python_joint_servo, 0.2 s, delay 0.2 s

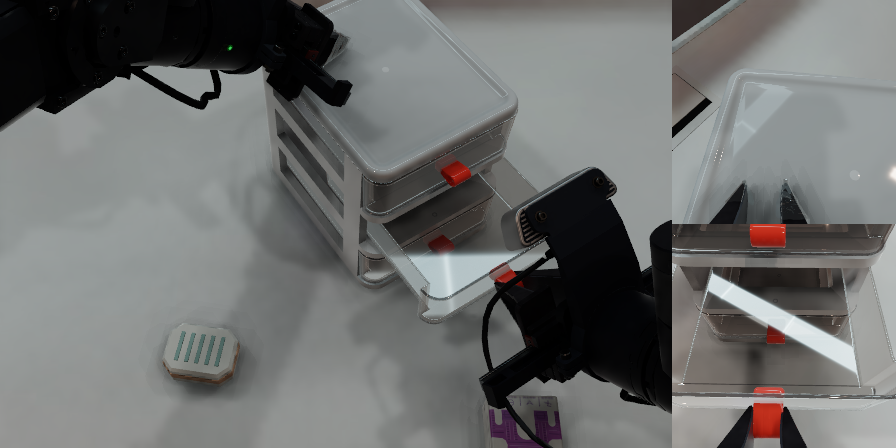R joints 21 82 35 11 -9 -7, 356 -143 83, 68 42 -59, 52 -85 0, 15. L joints -26 124 110 -22 19 17, 529 -9 168, 52 -63 -58, -77 -64 0, 13. Camera 71 -3 601, 55 -2 -83, -3 -100 0
right.servo_j([0.361, 1.429, 0.614, 0.193, -0.149, -0.126])
right.gripper.move(0.015)
left.servo_j([-0.458, 2.158, 1.917, -0.391, 0.324, 0.292])
left.gripper.move(0.013)

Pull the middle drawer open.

right.servo_j([0.306, 1.179, 0.443, 0.096, -0.199, -0.161])
right.gripper.move(0.000)
left.servo_j([-0.457, 2.173, 1.922, -0.447, 0.318, 0.296])
